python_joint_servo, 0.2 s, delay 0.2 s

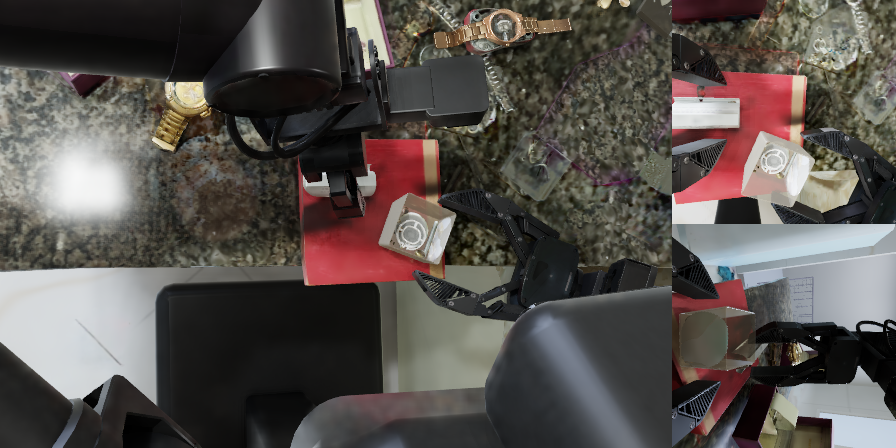R joints 58 -52 0 -140 -17 -11 28, 189 -51 41, 37 90 -22, 93 -38 0, 82. L joints 67 138 71 -133 99 56 -5, 252 32 42, -14 -34 -93, -99 -2 16, 57. Camera 150 194 693, 8 -22 -97, -2 -98 22
right.servo_j([1.007, -0.904, -0.006, -2.435, -0.291, -0.197, 0.481])
right.gripper.move(0.082)
left.servo_j([1.176, 2.406, 1.244, -2.313, 1.735, 0.982, -0.082])
left.gripper.move(0.057)

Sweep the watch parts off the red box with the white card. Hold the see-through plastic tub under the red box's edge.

right.servo_j([1.171, -0.908, -0.170, -2.447, -0.334, -0.279, 0.520])
left.servo_j([1.098, 2.363, 1.282, -2.326, 1.768, 1.030, -0.154])
